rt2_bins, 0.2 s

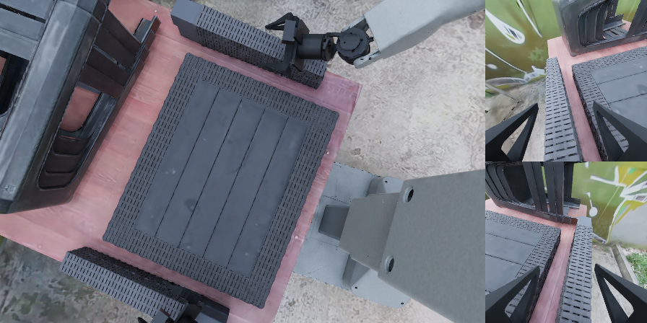R 464 -339 169, 90 8 -42, 16 -98 15, 90. L 515 315 178, 86 -17 -48, -27 -95 -15, 90. Camera 397 37 967, 4 -11 -99, -95 -32 -1

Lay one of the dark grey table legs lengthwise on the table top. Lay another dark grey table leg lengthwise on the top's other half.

0 145 117 128 141 143 111 0 146 136 127 118 146 145 0
